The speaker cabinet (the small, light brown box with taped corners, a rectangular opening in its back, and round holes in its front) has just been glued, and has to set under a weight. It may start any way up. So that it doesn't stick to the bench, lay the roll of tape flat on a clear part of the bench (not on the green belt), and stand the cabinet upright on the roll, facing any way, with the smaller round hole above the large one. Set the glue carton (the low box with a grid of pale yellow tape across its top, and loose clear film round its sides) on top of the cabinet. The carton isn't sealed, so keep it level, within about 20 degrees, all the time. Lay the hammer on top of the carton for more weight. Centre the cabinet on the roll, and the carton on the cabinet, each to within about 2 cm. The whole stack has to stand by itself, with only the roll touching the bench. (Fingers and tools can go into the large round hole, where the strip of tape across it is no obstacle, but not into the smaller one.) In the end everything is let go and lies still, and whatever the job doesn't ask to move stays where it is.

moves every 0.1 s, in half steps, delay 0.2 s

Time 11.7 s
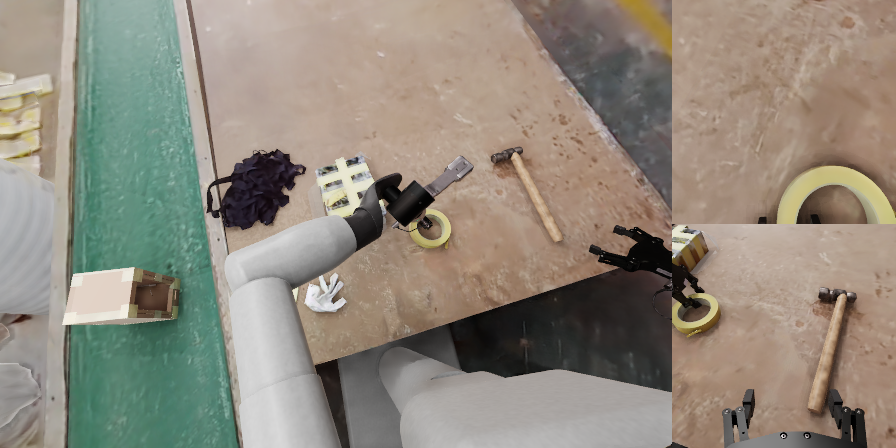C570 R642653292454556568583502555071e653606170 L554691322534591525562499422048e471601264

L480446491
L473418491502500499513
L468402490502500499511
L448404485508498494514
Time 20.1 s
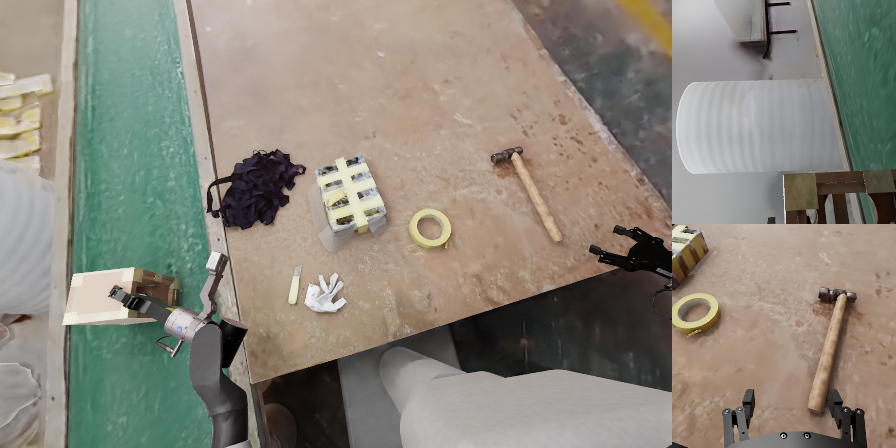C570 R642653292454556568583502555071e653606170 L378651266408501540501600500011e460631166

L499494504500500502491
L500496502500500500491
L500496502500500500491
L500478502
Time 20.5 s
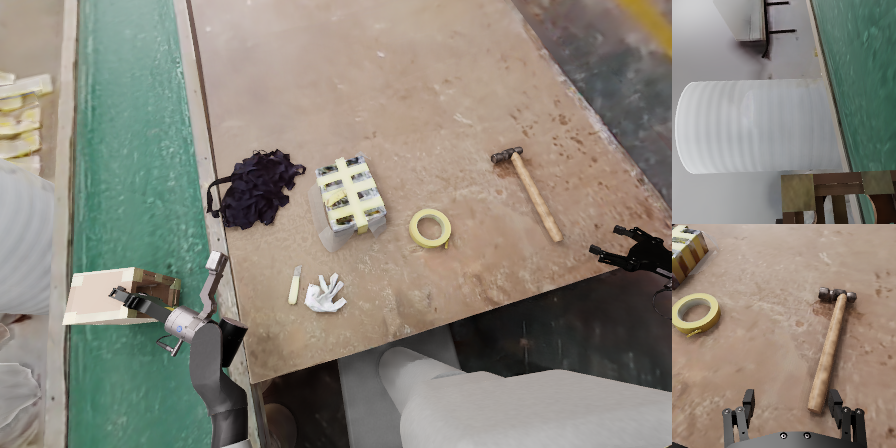C570 R642653292454556568583502555071e653606170 L378651267408501540501600500010e460631166

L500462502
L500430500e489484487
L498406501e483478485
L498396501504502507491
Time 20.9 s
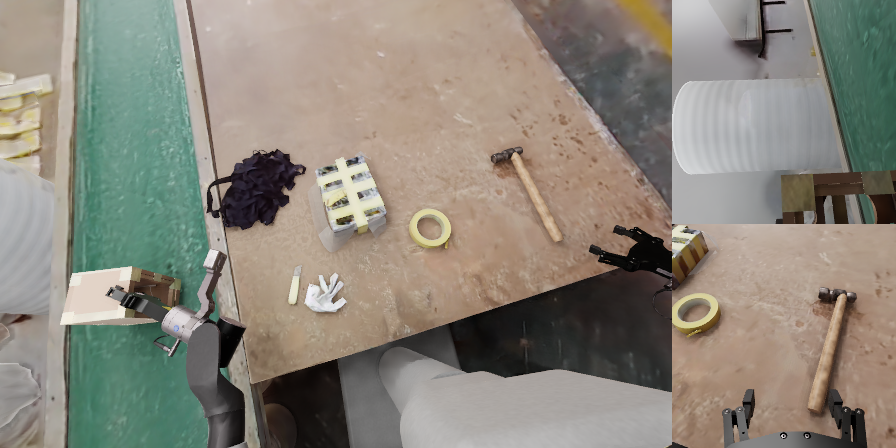C570 R642653292454556568583502555071e653606170 L378646267408504540503600498010e458629165

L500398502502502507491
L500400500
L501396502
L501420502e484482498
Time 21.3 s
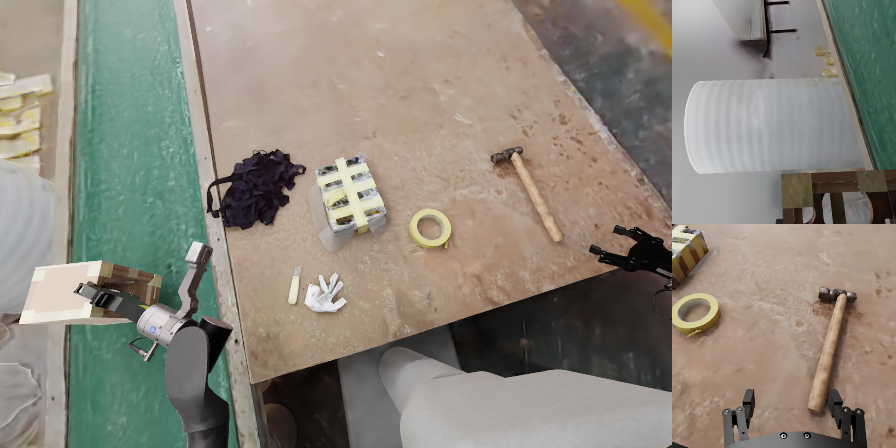C570 R642653292454556568583502555071e653606170 L378628266408502540502600499009e453623163

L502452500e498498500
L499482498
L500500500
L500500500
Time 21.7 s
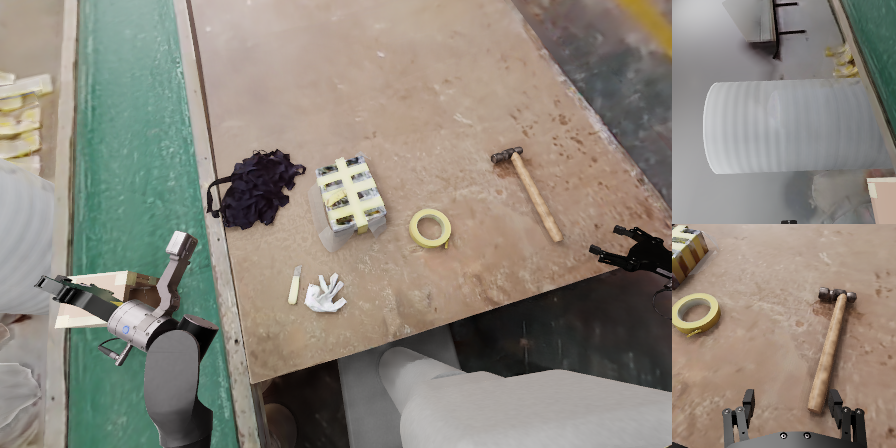C570 R642653292454556568583502555071e653606170 L378615267409499540499600500000e450620163

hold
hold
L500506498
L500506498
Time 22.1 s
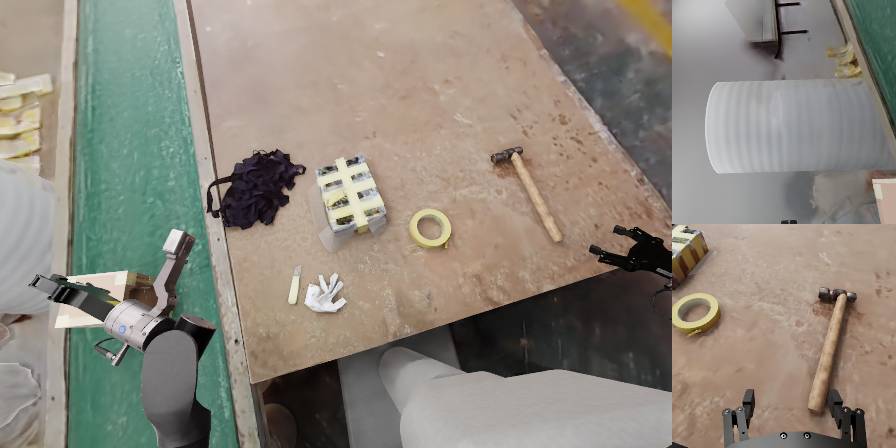C570 R642653292454556568583502555071e653606170 L378614267409499541499600500000e450620163

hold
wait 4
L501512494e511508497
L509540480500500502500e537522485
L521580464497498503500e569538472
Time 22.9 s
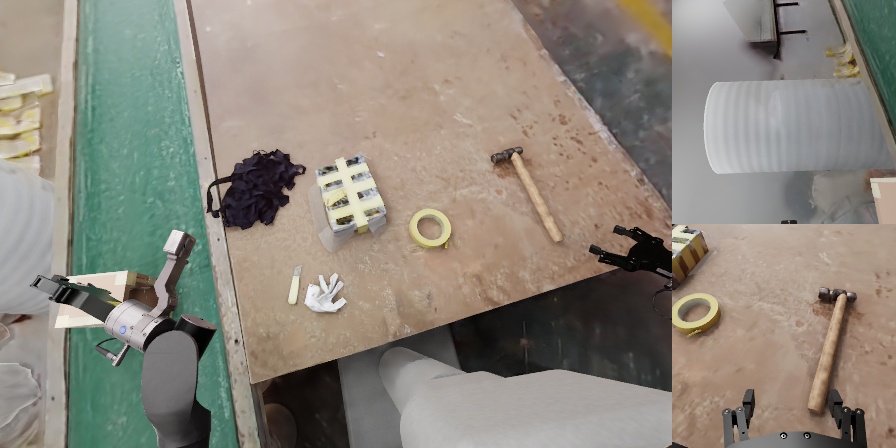C570 R642653292454556568583502555071e653606170 L378615267409500541500600500000e453621161

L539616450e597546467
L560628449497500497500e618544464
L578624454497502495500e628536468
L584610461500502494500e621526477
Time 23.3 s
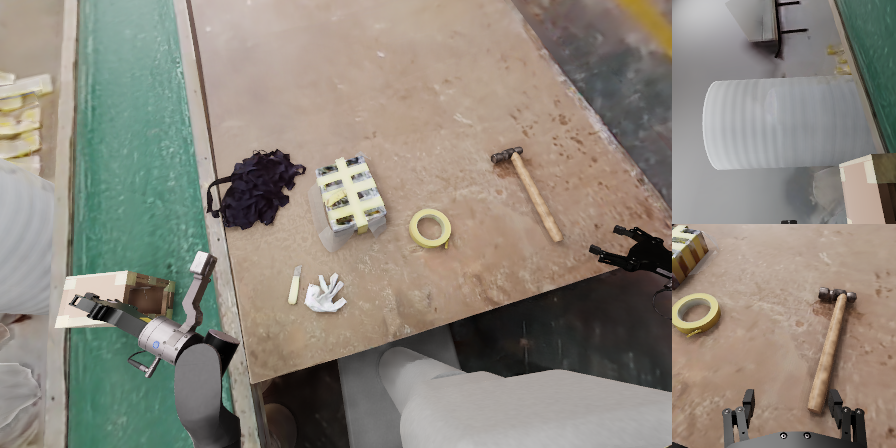C570 R642653292454556568583502555071e653606170 L386633259409497541496600499000e468628157

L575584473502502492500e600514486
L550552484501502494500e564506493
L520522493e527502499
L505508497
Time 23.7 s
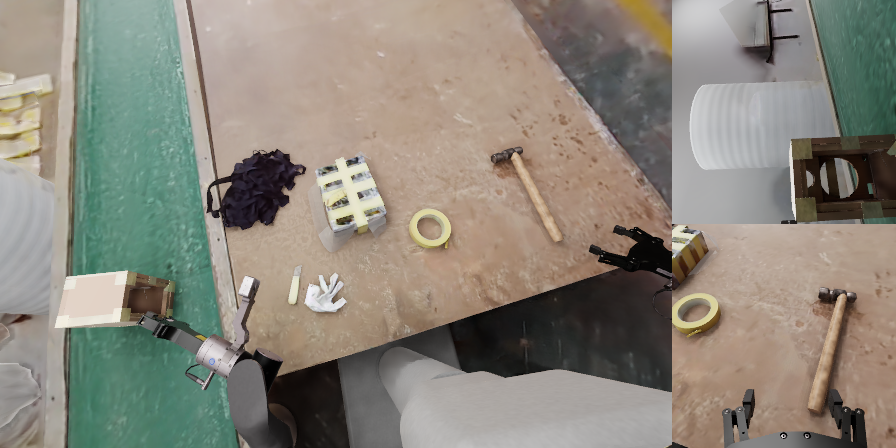C570 R642653292454556568583502555071e653606170 L400649253410500543500600500000e486632153

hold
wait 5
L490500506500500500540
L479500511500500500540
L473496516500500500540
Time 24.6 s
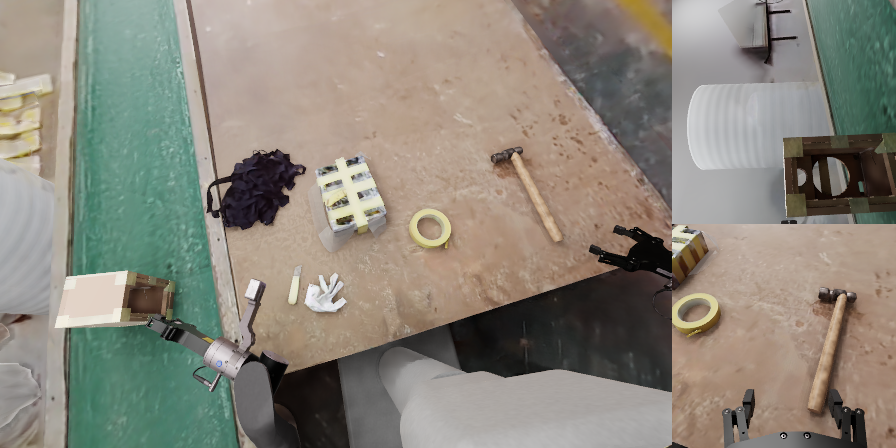C570 R642653292454556568583502555071e653606170 L400651253410500543500600500008e488633153

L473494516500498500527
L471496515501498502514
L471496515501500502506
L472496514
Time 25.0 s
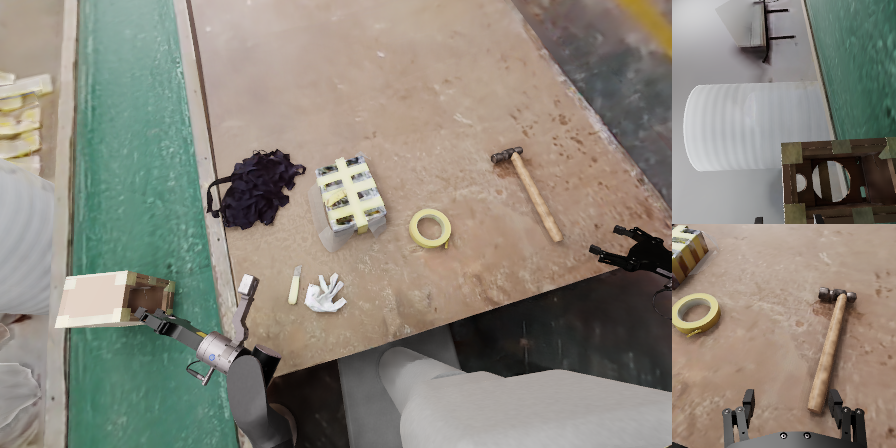C570 R642653292454556568583502555071e653606170 L395651256409500542500600500053e485634156

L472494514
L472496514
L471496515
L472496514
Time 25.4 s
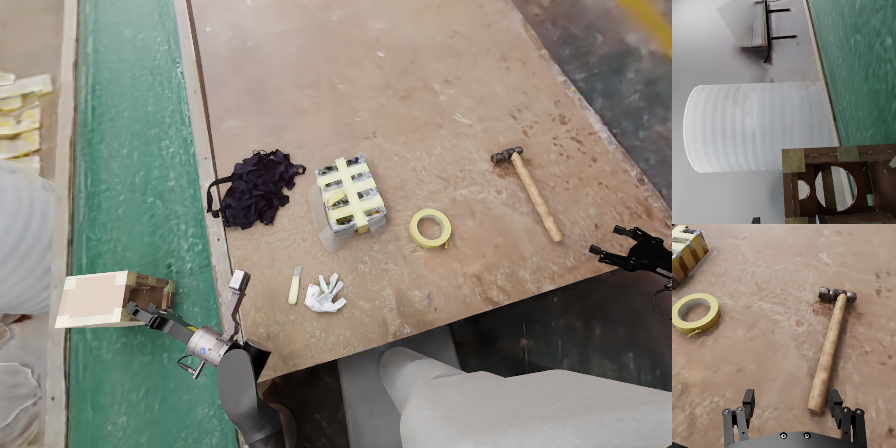C570 R642653292454556568583502555071e653606170 L390651258410500543500600500054e482636159

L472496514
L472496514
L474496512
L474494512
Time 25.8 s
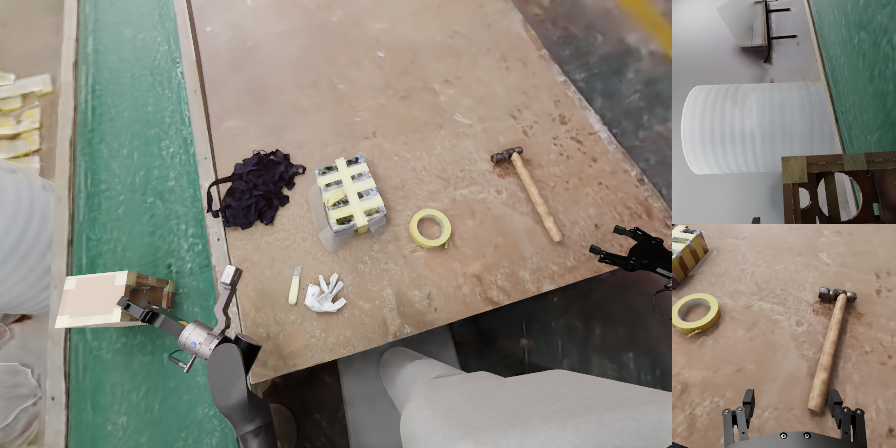C570 R642653292454556568583502555071e653606170 L385651261410500543500600500054e478637162

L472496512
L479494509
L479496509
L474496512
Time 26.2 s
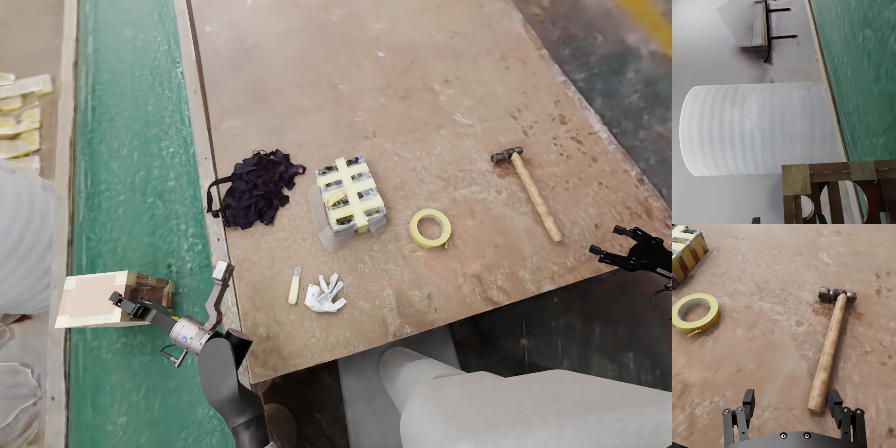C570 R642653292454556568583502555071e653606170 L381651263409500543500600500054e475638165

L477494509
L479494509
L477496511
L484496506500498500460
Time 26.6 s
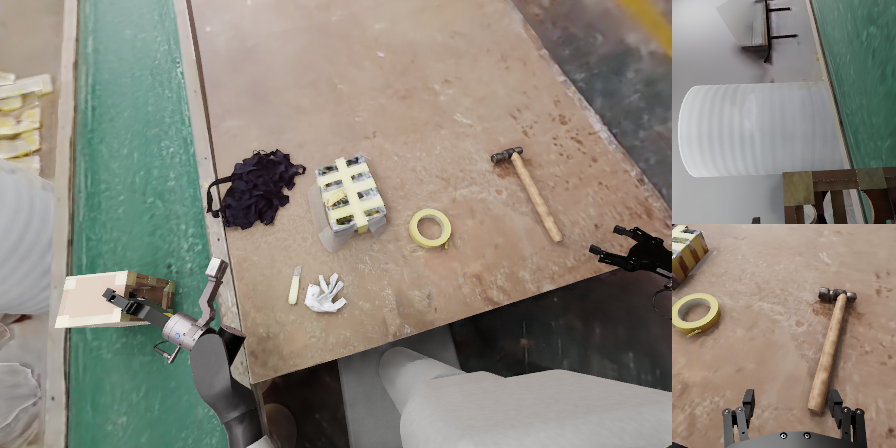C570 R642653292454556568583502555071e653606170 L377651265410500543500600500054e473638167

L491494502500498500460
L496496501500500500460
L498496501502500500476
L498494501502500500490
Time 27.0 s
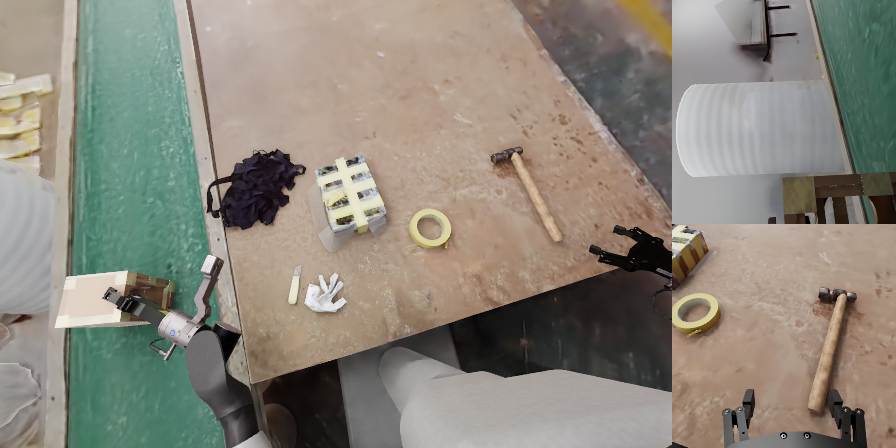C570 R642653292454556568583502555071e653606170 L375651266409501542500600499010e472638169

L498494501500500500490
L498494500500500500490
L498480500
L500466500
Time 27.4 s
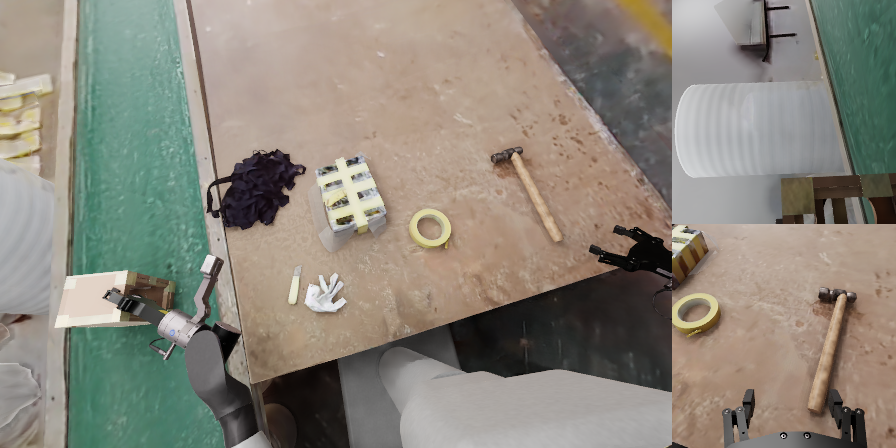C570 R642653292454556568583502555071e653606170 L375651266409501542501600499010e471638168

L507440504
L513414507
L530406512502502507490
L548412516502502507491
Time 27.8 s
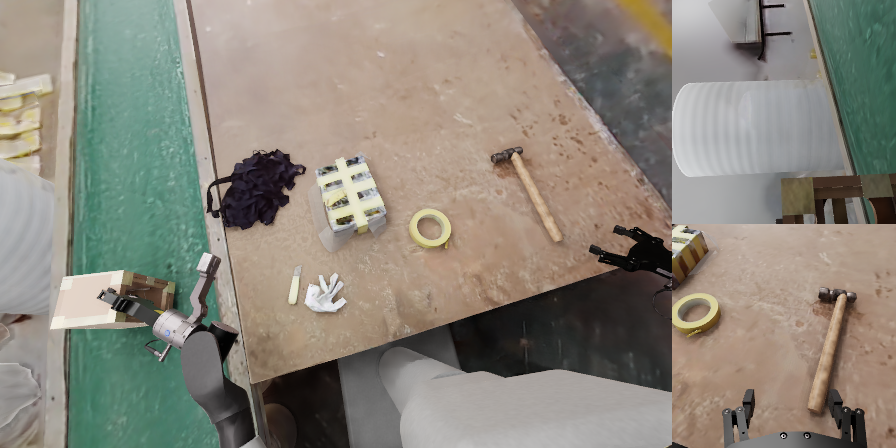C570 R642653292454556568583502555071e653606170 L376643266409503541503600499010e469636167

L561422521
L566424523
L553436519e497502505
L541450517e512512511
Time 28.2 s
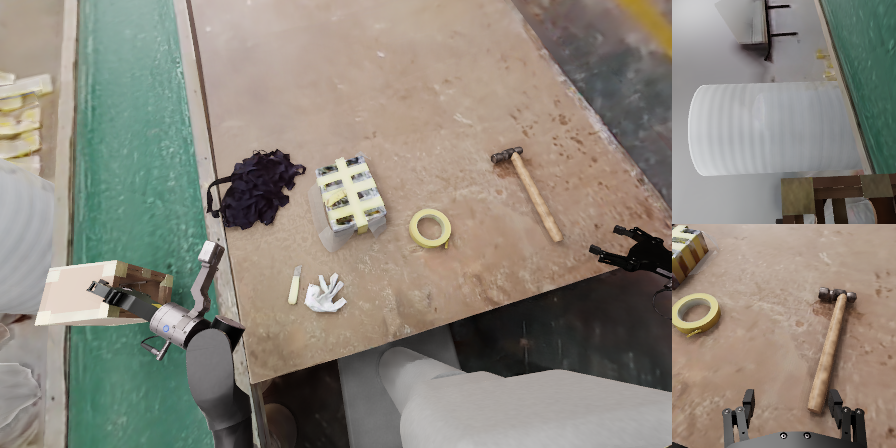C570 R642653292454556568583502555071e653606170 L387629268409502541502600499010e466634165

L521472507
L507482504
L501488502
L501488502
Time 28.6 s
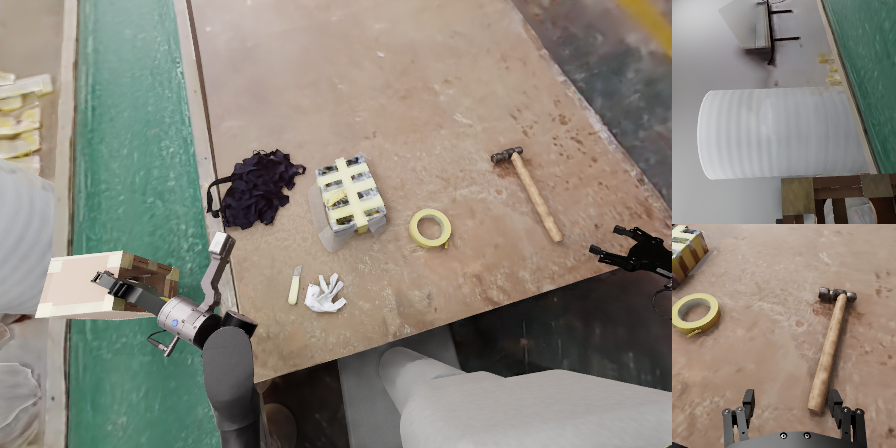C570 R642653292454556568583502555071e653606170 L392625270409502542501600499010e466634166

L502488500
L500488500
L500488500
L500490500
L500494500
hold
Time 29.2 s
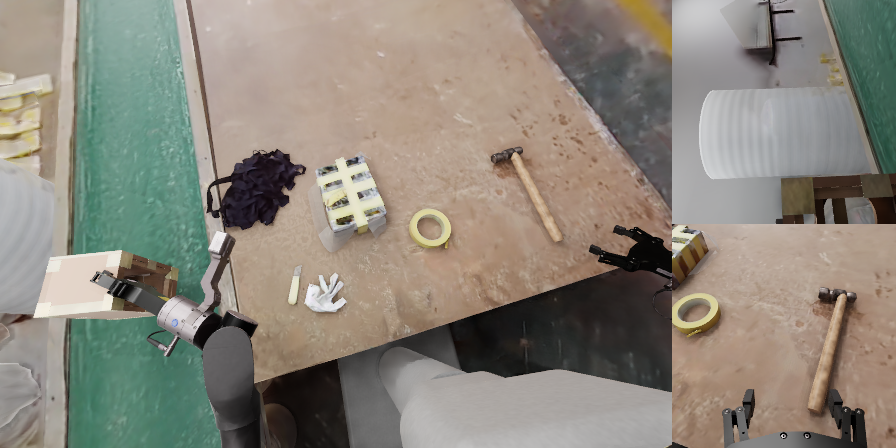C570 R642653292454556568583502555071e653606170 L392624270409501542501600499010e466635166

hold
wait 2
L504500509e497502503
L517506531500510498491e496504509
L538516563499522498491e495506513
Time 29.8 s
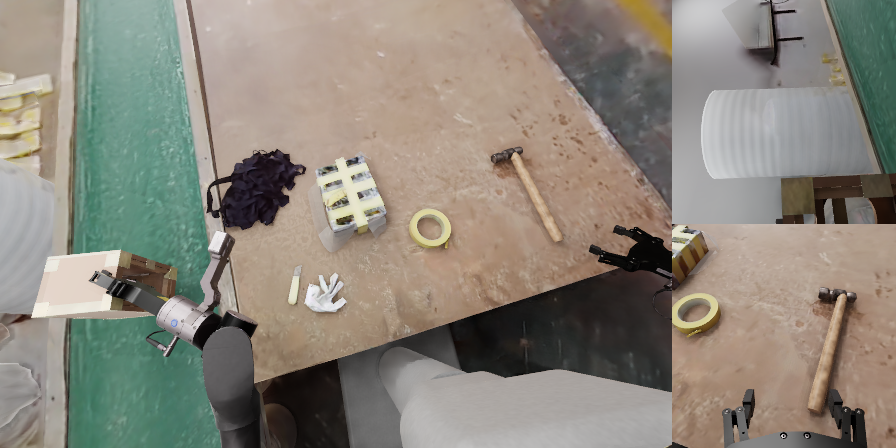C570 R642653292454556568583502555071e653606170 L392623270409500542500600500010e466635166

L558522591497532497491e493508521
L580522615497542495491e488510530
L607520632497550495491e487512536
L634518641499556496491e485512544
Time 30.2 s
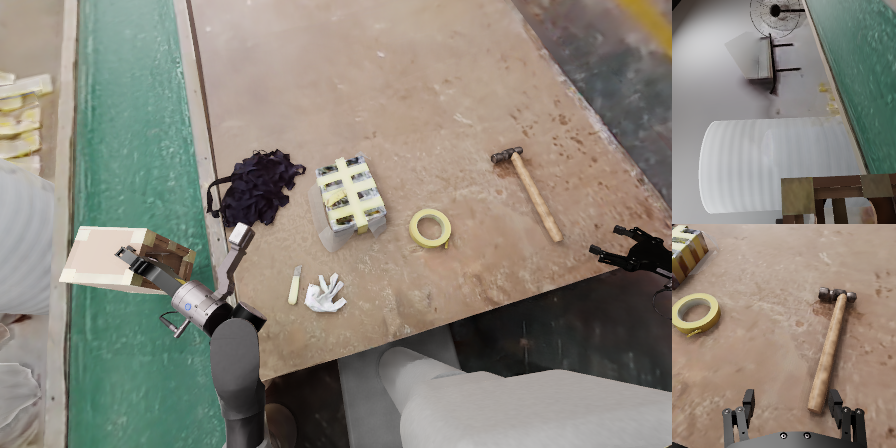C570 R642653292454556568583502555071e653606170 L404626288421502561502600498010e465636170

L662514642501564496491e484512548
L687510634500570498491e483510549
L707506618502572499491e482508553
L725500598502574499491e481506557
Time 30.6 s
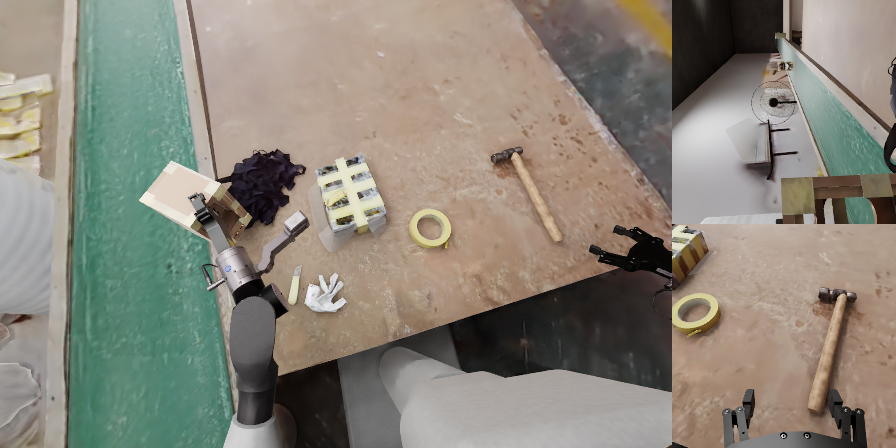C570 R642653292454556568583502555071e653606170 L437629317457504590502600497010e462638179

L738496572504578499491e481502559
L741496542504578499491e481500557
L734498512504576501491e481498557
L723498482504576501491e482494555
